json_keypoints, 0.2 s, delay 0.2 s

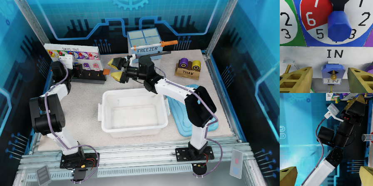R 365 112 302, 26 97 -2, 0 -2 -100, 73. L 514 351 181, 93 -12 -34, -13 -99 0, 43. Camera -183 2 945, 53 -3 -85, -5 -100 0
{"right": {"points": [333.8, -3.9, 304.6, 365.0, 112.9, 348.8, 364.8, 111.1, 255.8]}, "left": {"points": [402.7, 366.1, 222.5, 510.2, 320.1, 181.1, 518.6, 382.6, 181.3]}}

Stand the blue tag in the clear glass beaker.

{"right": {"points": [333.8, -3.9, 304.8, 364.9, 112.8, 349.3, 364.8, 111.1, 255.8]}, "left": {"points": [405.2, 363.9, 218.4, 512.6, 317.0, 177.2, 521.3, 380.4, 177.4]}}
